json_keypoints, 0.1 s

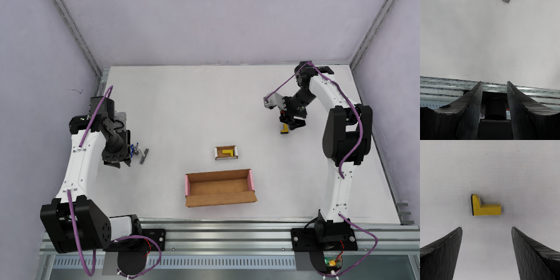R 420 -244 60, 0 37 -93, 100 3 1, 59. L 214 332 147, 21 3 -98, 12 -99 -1, 29. Camera -167 21 946, 50 4 -87, 0 -100 -4
{"right": {"points": [420.3, -288.1, 171.3, 380.2, -245.5, 59.3, 459.5, -242.8, 60.0]}, "left": {"points": [188.0, 328.5, 264.2, 216.5, 307.7, 146.9, 210.6, 356.6, 147.1]}}

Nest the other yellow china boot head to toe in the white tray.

{"right": {"points": [420.2, -286.2, 164.8, 379.9, -243.7, 52.7, 459.7, -241.0, 53.4]}, "left": {"points": [188.1, 328.5, 264.2, 216.4, 307.3, 146.8, 210.5, 357.0, 147.1]}}
